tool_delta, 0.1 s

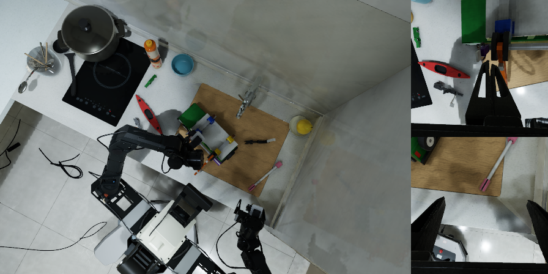R 195 1258 -88, 24 71 66, 94 1 -35, 92. L -71 1243 192, 17 79 59, 62 38 -69, 0. Camera 1458, 1 99 16, 100 -1 0

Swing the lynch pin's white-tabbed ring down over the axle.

R500504497500500501501 L505501498505505499500
